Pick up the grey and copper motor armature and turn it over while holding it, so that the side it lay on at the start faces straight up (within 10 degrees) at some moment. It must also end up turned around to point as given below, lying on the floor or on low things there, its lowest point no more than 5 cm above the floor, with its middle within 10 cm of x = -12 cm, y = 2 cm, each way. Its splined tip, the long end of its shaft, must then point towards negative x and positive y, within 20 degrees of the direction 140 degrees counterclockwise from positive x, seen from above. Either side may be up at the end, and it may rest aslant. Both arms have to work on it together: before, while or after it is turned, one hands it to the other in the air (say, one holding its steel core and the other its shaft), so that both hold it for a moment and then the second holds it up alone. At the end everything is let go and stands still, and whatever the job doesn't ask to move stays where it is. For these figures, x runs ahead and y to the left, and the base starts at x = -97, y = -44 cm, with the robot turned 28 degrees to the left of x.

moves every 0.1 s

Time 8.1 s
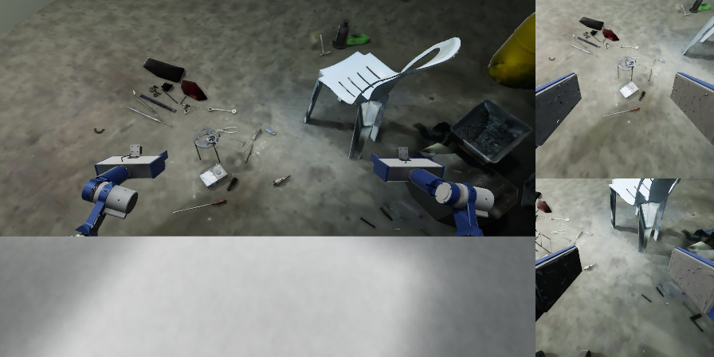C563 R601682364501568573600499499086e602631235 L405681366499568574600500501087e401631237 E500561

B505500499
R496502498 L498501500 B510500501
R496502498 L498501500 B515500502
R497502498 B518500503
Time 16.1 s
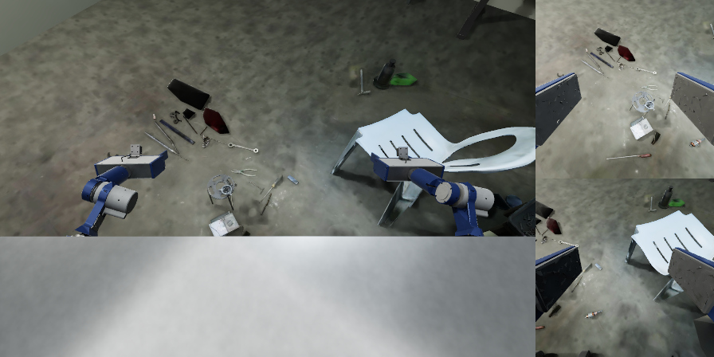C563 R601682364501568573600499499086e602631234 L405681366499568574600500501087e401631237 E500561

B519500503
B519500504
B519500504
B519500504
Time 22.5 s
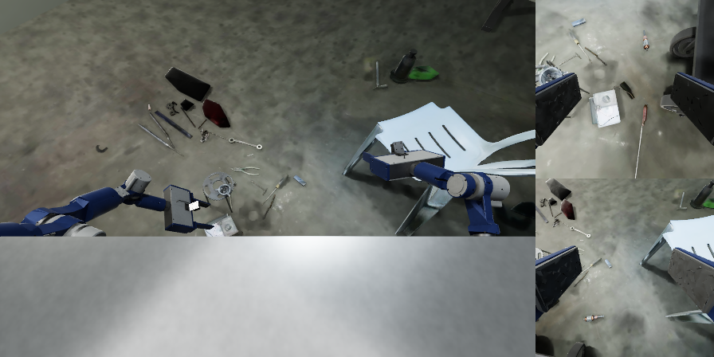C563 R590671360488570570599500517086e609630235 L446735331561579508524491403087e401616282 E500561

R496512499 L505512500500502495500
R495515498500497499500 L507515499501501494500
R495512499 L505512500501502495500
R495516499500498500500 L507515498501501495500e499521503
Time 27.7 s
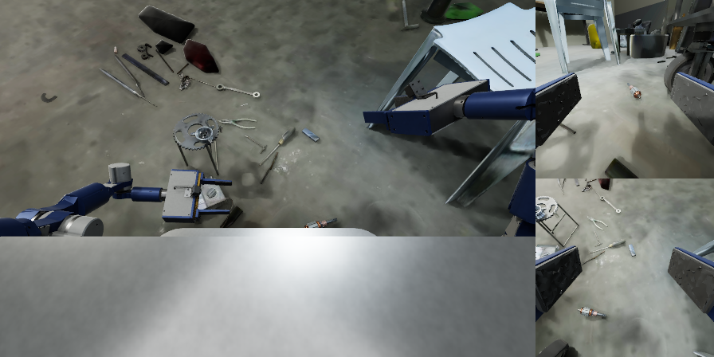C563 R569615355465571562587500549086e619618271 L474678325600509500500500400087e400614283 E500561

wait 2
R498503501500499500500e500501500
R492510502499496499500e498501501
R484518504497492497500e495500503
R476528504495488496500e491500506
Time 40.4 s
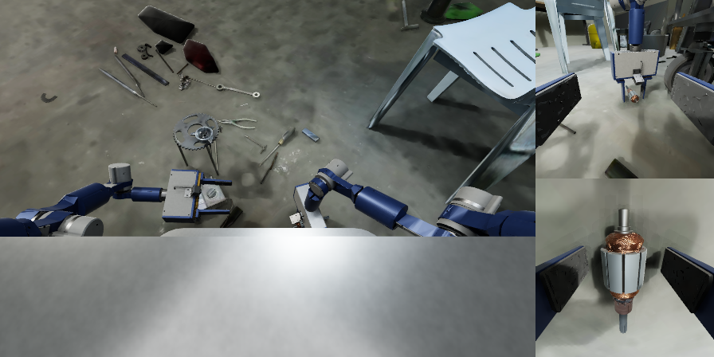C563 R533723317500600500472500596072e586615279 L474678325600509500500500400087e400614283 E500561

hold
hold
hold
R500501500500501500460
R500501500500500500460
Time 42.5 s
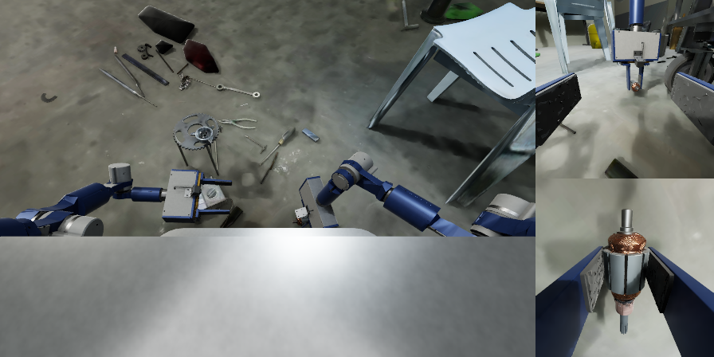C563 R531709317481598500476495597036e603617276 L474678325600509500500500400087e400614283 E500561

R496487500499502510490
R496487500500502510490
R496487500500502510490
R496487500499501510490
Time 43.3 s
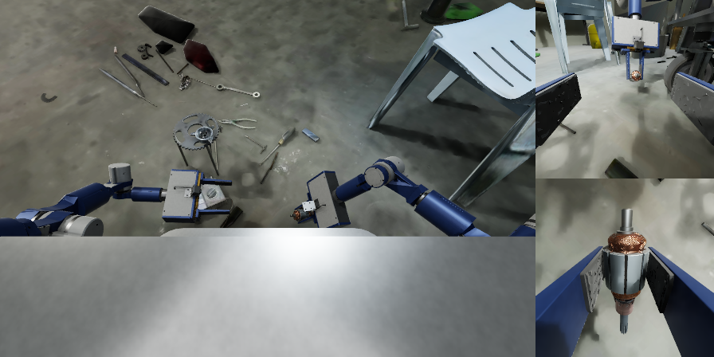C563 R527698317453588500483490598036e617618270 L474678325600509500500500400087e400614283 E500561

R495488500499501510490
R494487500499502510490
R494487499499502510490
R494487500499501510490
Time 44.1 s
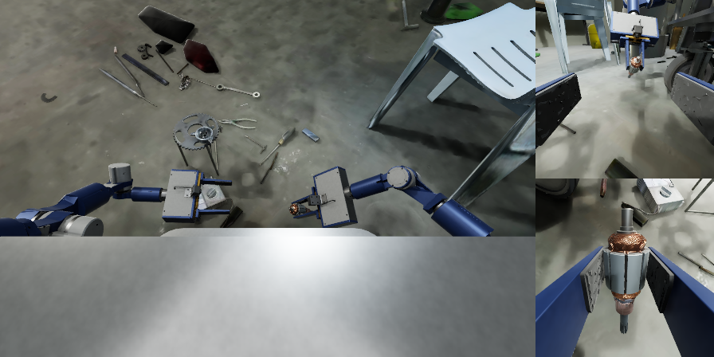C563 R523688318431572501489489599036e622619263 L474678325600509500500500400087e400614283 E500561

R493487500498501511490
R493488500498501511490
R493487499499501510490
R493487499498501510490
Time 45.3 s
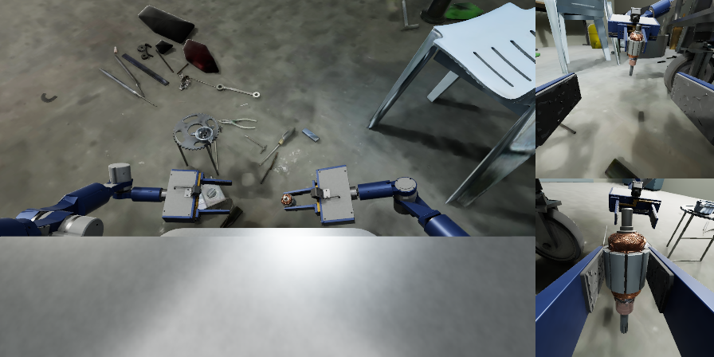C563 R514672319406533501498493600036e615624257 L474678325600509500500500400087e400614283 E500561

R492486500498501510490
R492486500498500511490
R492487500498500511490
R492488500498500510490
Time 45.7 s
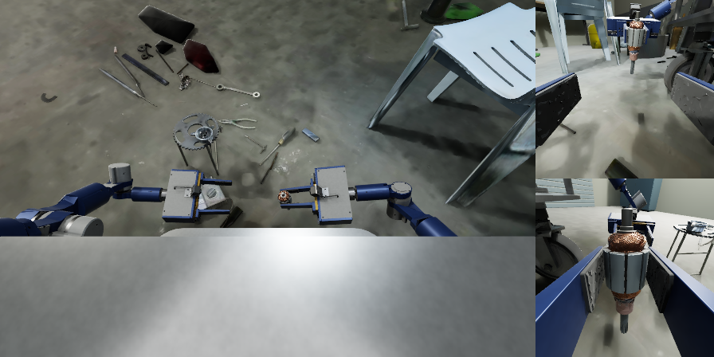C563 R511667319402520501500495600036e610625257 L474678325600509500500500400087e400614283 E500561

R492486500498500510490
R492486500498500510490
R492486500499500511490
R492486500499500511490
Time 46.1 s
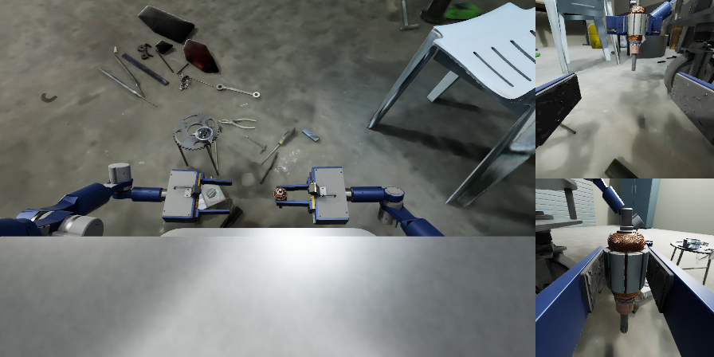C563 R507661319400504501501497600036e603626259 L474678325600509500500500400087e400614283 E500561

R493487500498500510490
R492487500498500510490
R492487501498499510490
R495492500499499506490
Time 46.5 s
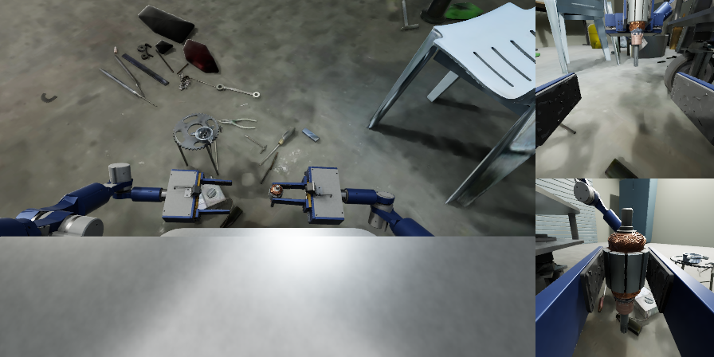C563 R505657319400491501500500600036e597625262 L474678325600509500500500400087e400614283 E500561

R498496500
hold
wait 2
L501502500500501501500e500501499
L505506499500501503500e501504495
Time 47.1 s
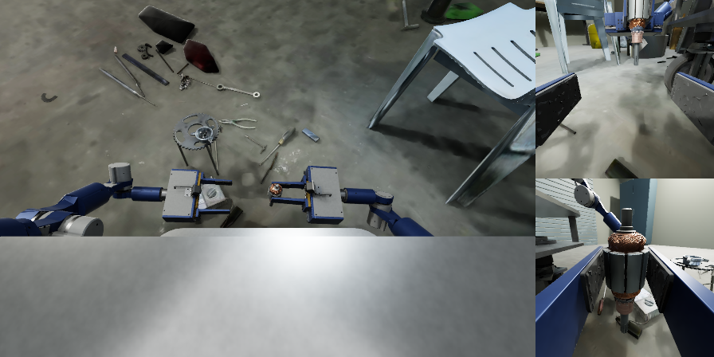C563 R504656320401489500500500600036e597625263 L474678326600510500500500400087e400615282 E500561

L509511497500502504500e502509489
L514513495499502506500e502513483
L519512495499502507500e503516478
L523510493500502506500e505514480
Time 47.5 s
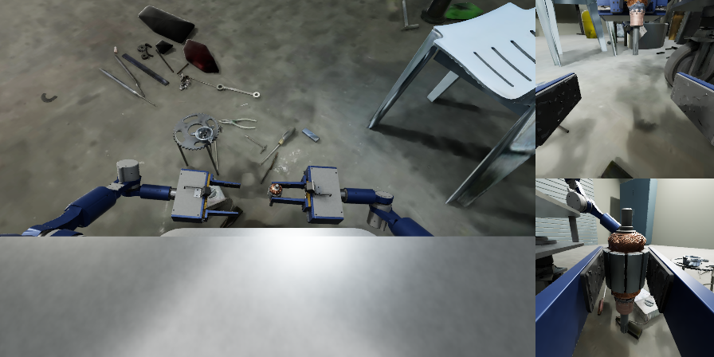C563 R504656320401489500500500600036e597625263 L481682324598518497497499400087e400620275 E500561

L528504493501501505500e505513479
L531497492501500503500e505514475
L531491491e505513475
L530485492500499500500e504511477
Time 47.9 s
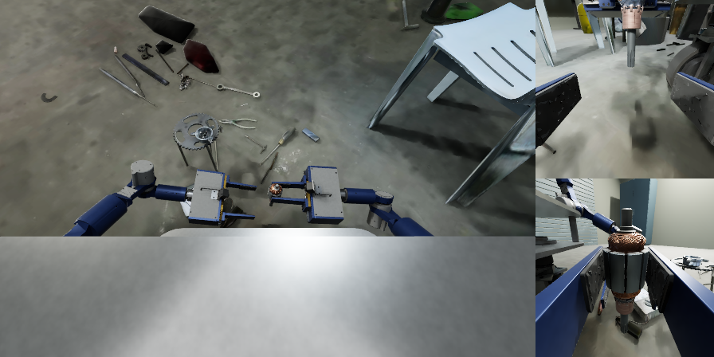C563 R504656320401489500500500600036e597625263 L494680322597522497497500400087e403625266 E500561

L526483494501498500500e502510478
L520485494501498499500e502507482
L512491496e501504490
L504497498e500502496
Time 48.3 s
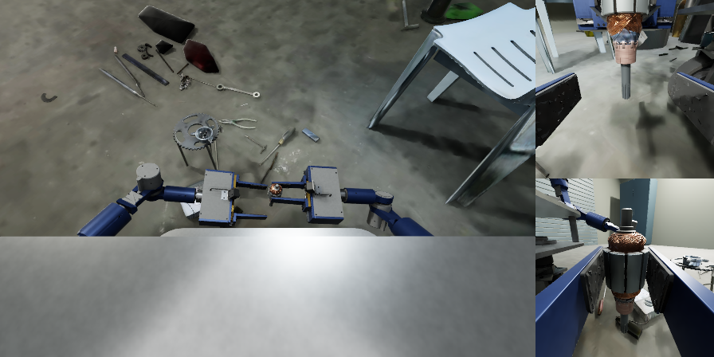C563 R504656320401489500500500600036e597625263 L501674320598521499499501400087e403627260 E500561

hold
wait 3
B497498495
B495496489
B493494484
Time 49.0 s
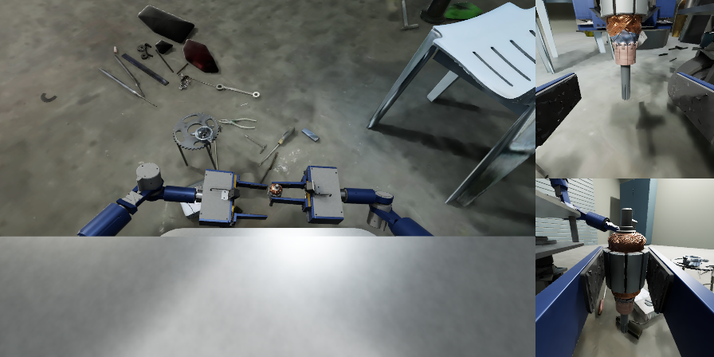C563 R504656320401489500500500600036e597625263 L501674320598521499499501400087e403627259 E500561

B491492483
B491491481
B491491480
B491491480
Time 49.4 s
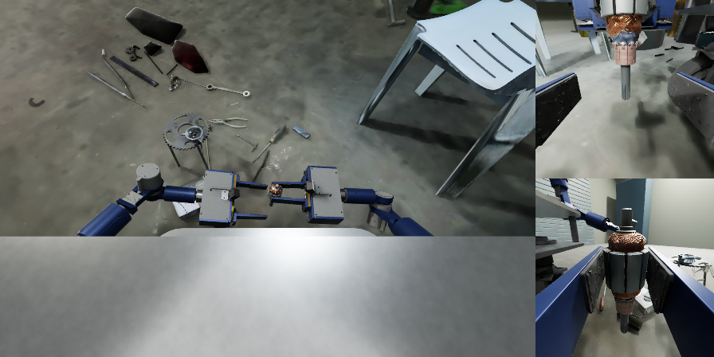C563 R504656320401489500500500600036e597625263 L501674320598521499499501400087e403627259 E500561

B491491480
B491491480
B491491480
B490491480
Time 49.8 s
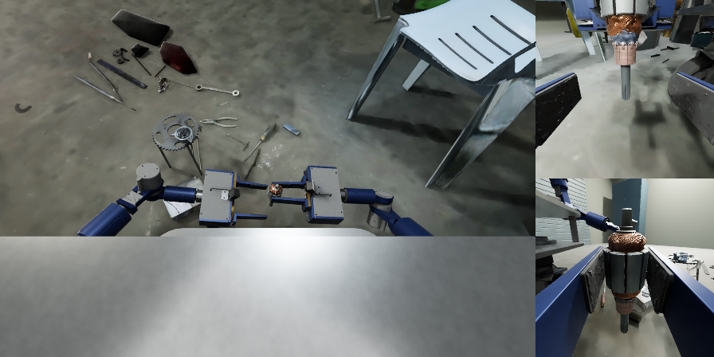C563 R504656320401489500500500600036e597625263 L501674320598521499499501400087e403627259 E500561

B490492480
B490491480
B491491480
B491491480
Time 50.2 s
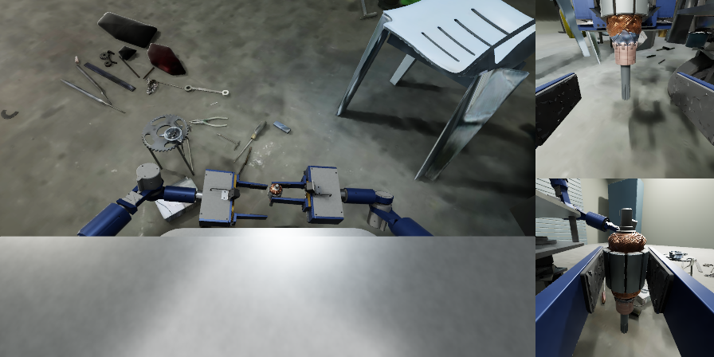C563 R504656320401489500500500600036e597625263 L501674320598521499499501400087e403627259 E500561

B491491481
B491491480
B491491480
B491491480
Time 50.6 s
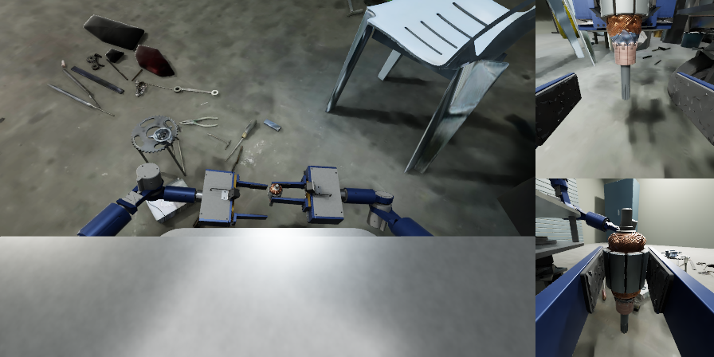C563 R504656320401489500500500600036e597625263 L501674320598521499499501400087e403627259 E500561

B491491480
B491491480
B491491480
B491492480
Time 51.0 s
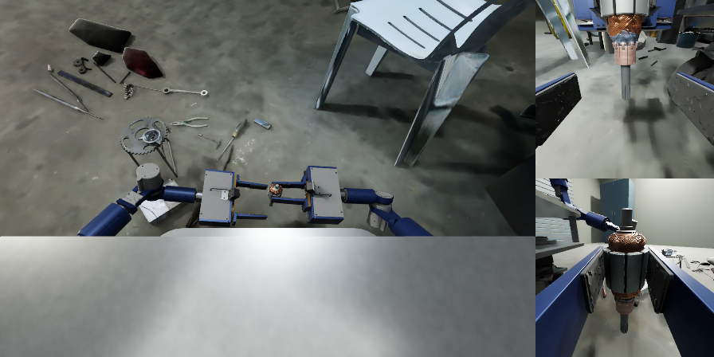C563 R504656320401489500500500600036e597625263 L501674320598521499499501400087e403627259 E500561

B490492480
B490492481
B490491480
B491491480
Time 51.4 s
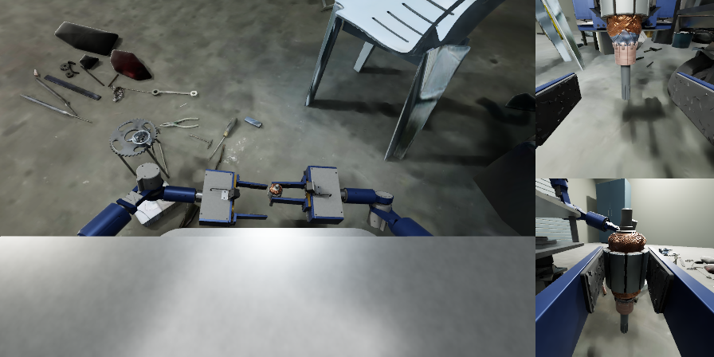C563 R504656320401489500500500600036e597625263 L501674320598521499499501400087e403627259 E500561

B491491480
B491491480
B491491480
B493493486
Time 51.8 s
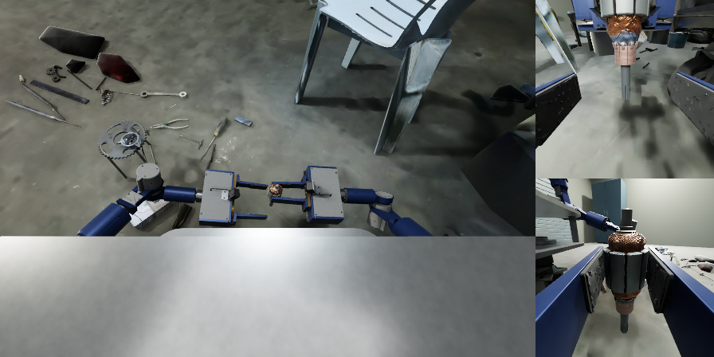C563 R504656320401489500500500600036e596625263 L501674320598521499499501400087e403627259 E500561

B496495492
hold
hold
hold
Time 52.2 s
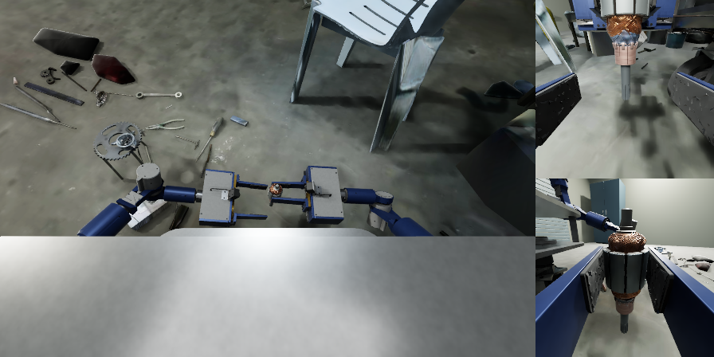C563 R504656320401489500500500600036e597625263 L501674320598521499499501400087e403627259 E500561

hold
hold
L505503500500500500463
L509505500500499500463
L506503500500499500484
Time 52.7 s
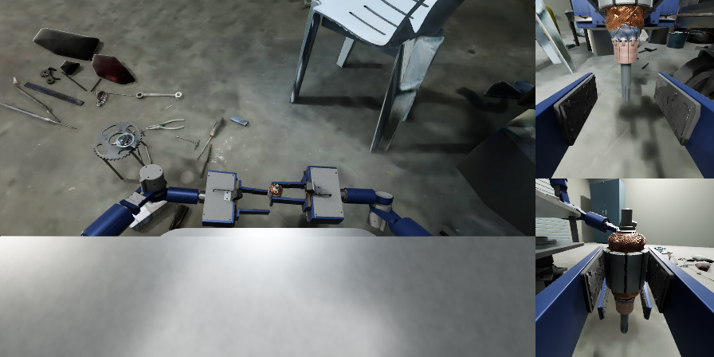C563 R504656320401489500500500600036e597625263 L503675320598521500500500400053e405627260 E500561

L505502499500500500485
L506503500500500500487
L507502500500500500495
L503501500
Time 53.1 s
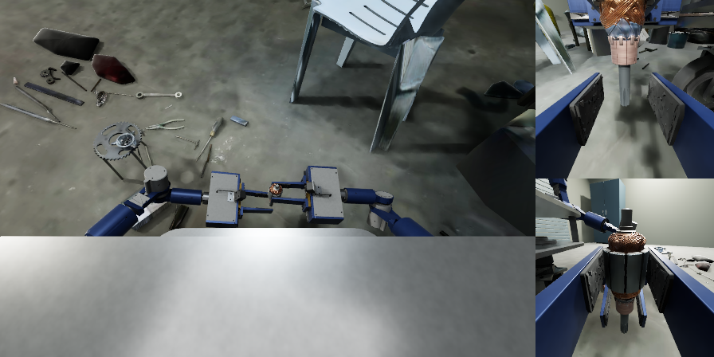C563 R504656320401489500500500600036e597625263 L505676319598521500500500400041e406627260 E500561

L503501500500500500488
L504502500500500500488
L505502500500500500495
L505502500
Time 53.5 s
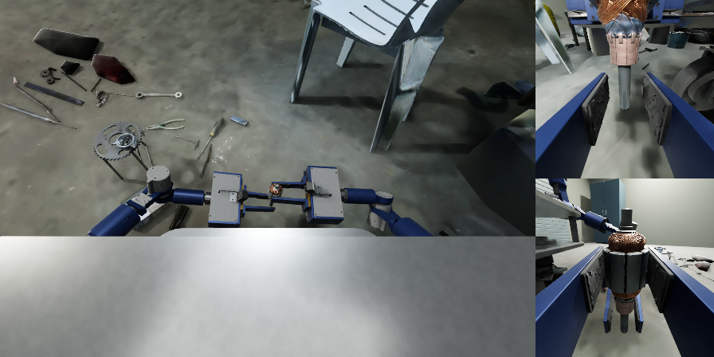C563 R504656320401489500500500600036e597625263 L506676319598521500500500400031e407627260 E500561

L504501500
L502501500500500500470
L500501500500500500470
L500500500500500500492
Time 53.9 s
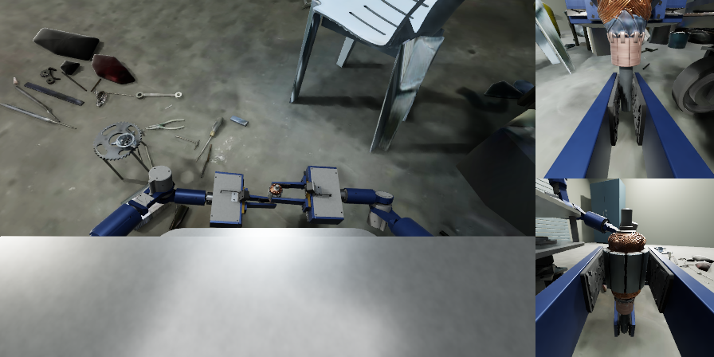C563 R504656319401489500500500600036e597625263 L507677320598521500500500400010e408627260 E500561

L500500500500500500492
L500501500500500500492
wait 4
R500500500500500500526
R500500500500500500526
R500500500500500500517
hold
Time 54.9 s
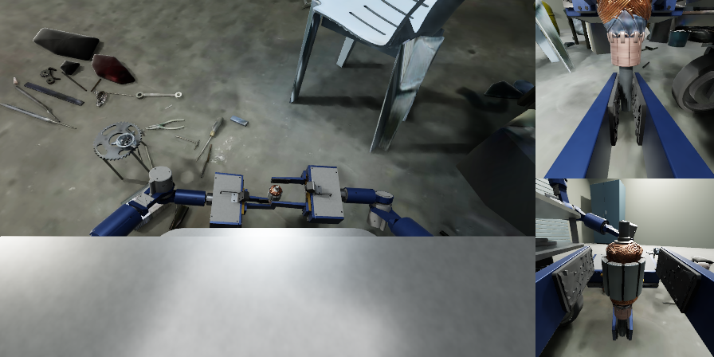C563 R504655320401489500500500600061e597625263 L507678319598522500500500400010e408627260 E500561

hold
hold
R506501500500500500525 L494501501
R512502500500500500525 L489502501
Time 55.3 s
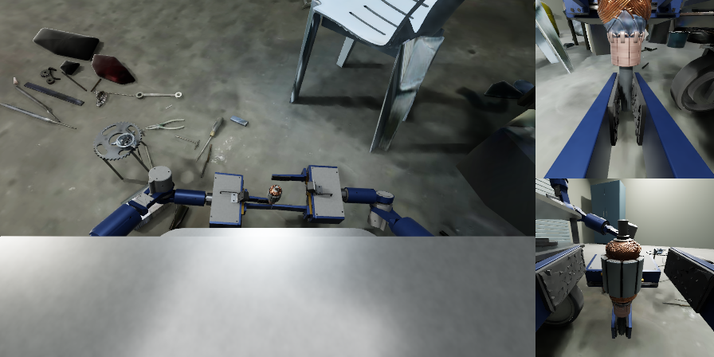C563 R505655320401489500500500600078e597625263 L507677319598522499499500400010e408627260 E500561

R513503500500500500508 L488503501
R513502501 L487504502
R513502501 L487505503496501505492
R514503500 L487505502493502511492
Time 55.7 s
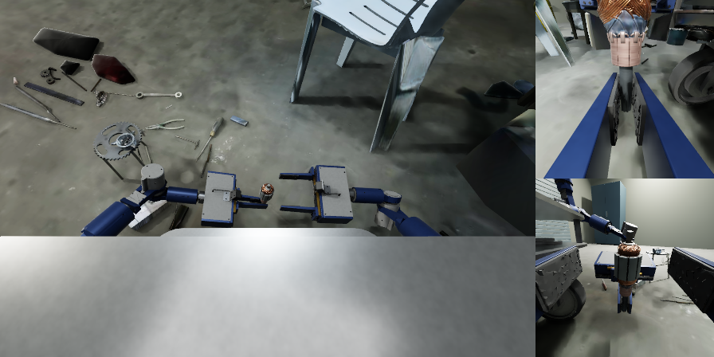C563 R511655320401488500500499600086e600625263 L500679320596527498499495400010e404627262 E500561

R514503500 L487505503493502514492
R514502500 L487506503492501515492
R513502500 L486507504492501515492
R513502500 L486507504493501515492
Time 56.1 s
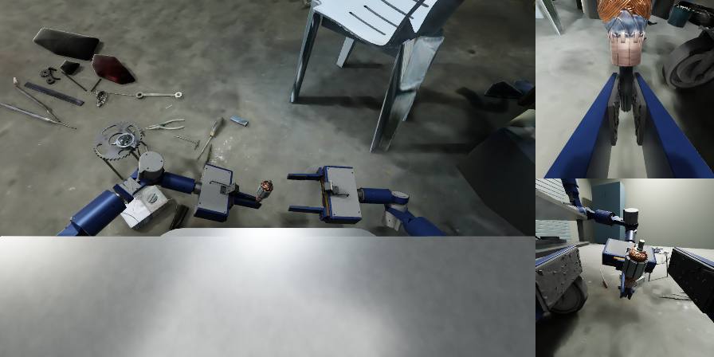C563 R516656320401488500500499600086e602624263 L495681321589544492500483401010e398625265 E500561

R514502500 L487506505493500515492
R514503500 L487506505493500515492
R514503500 L487507505493499515492
R513502500 L488507506493499515492
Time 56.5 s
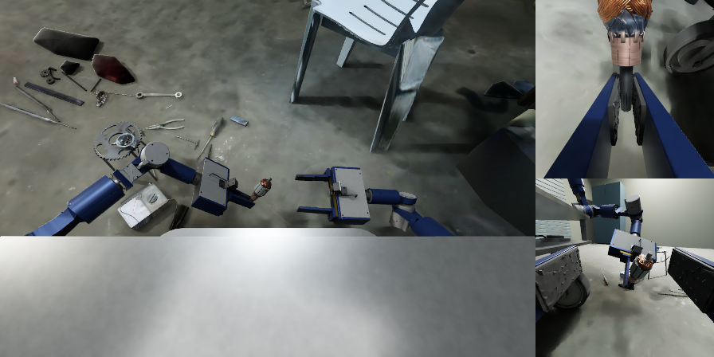C563 R521657319401488500500499600086e605624263 L490684322577562486506471404010e395621272 E500561

R513502500 L488507506494499515492
R513502500 L488507507494498516492
R507502501 L489507506494498516492
R502501501 L489506507495498516492
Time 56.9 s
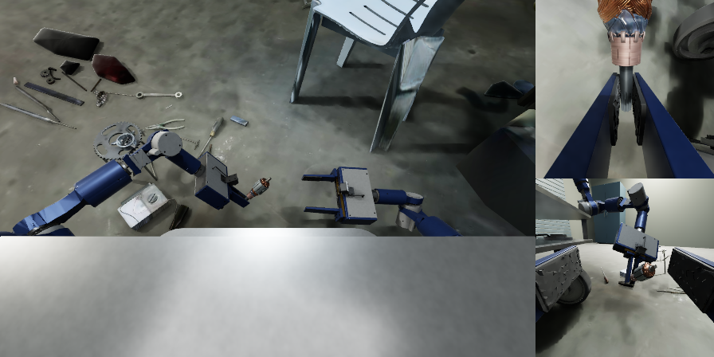C563 R526658320401489500500499600086e607623264 L484688324559578480518463409010e398616281 E500561

L489507507495498516492
L490507508495498515492
L491507508496497515492
L490507508496497516492
